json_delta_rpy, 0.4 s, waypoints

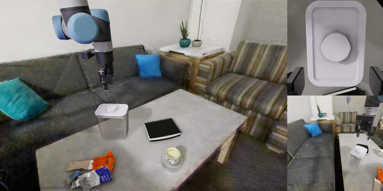R 542 4 303, -1 0 -100, 79 62 0, 63. Camera 203 -531 572, 65 60 -48, 67 -74 -2

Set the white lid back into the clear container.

{"arm": {"position": {"x": 0.2, "y": -0.7, "z": 7.1}, "rotation": {"roll": -0.1, "pitch": -0.1, "yaw": -0.2}}}
